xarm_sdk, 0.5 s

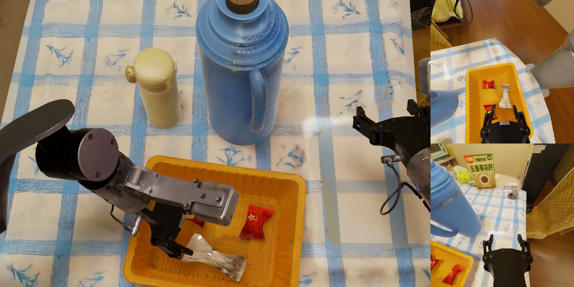R 468 -236 184, 81 11 -57, 14 -99 0, 71. L 303 60 120, -16 -44 -88, -96 29 3, 54. Camera 149 -10 849, 38 4 -93, 1 -100 -4
right.set_servo_cartesian([468.3, -235.8, 184.4, 179.6, -55.4, 8.5])
right.set_gripper_position(850)
left.set_servo_cartesian([303.3, 60.5, 119.5, 177.8, -27.9, -105.9])
left.set_gripper_position(655)

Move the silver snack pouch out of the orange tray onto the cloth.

left.set_servo_cartesian([294.5, 50.3, 116.0, 176.0, -26.6, -111.6])
left.set_gripper_position(640)
